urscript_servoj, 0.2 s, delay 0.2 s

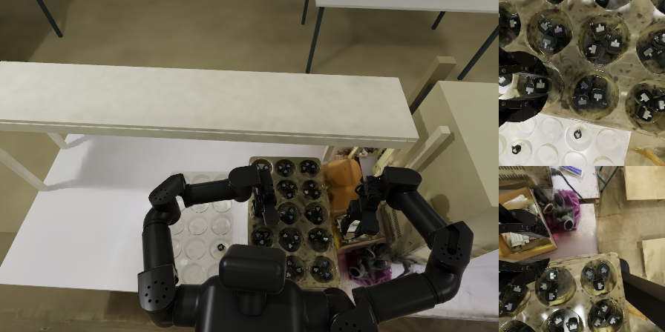R joints -132 -70 140 -92 -13 -68 85, 313 -375 313, -26 3 -97, 13 99 0, 35. L joints -83 20 -86 -99 -10 1 -92, 395 -37 266, -2 0 -100, -22 98 0, 29. Camera -86 7 1371, 54 2 -84, 5 -100 1
servoj([-2.2966, -1.2193, 2.4500, -1.6134, -0.2343, -1.1822, 1.4868]) # right
rq_move(170) # right
servoj([-1.4547, 0.3485, -1.5044, -1.7266, -0.1759, 0.0144, -1.6027]) # left
rq_move(185) # left

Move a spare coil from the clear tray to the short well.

rq_move(171) # right
servoj([-1.4524, 0.3450, -1.5120, -1.7218, -0.1834, 0.0150, -1.5933]) # left
rq_move(217) # left
